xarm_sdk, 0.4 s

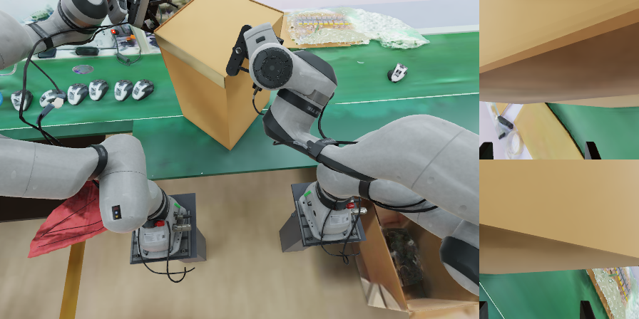R 326 -97 390, 73 -13 -68, 56 -46 69, 72. L 576 192 382, 28 -68 -68, -54 47 -70, 72. Camera -259 38 965, 43 -4 -90, -9 -100 0
right.set_servo_cartesian([326.4, -97.0, 390.4, 134.4, -14.9, 65.7])
right.set_gripper_position(683)
left.set_servo_cartesian([575.7, 192.2, 381.5, -134.0, -13.5, -144.7])
left.set_gripper_position(685)

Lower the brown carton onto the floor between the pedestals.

right.set_servo_cartesian([327.3, -99.1, 387.7, 134.8, -14.8, 64.6])
right.set_gripper_position(681)
left.set_servo_cartesian([578.0, 189.6, 385.0, -134.7, -13.8, -144.9])
